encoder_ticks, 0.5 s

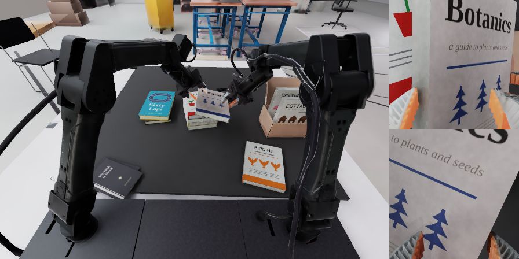R joints 10 118 97 -57 -34 -2, 428 -143 142, 13 58 -80, 24 -80 -54, 42. L joints -27 123 110 -43 21 -40, 450 -31 172, 27 -56 -78, -1 -81 58, 48. Camera -132 -9 539, 72 0 -70, 0 -100 0
2166,3390,3148,1405,1656,2021,42,1737,3451,3304,1559,2289,1594,48

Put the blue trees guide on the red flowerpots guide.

2218,3517,3384,1403,1654,2053,42,1792,3532,3417,1468,2369,1657,47
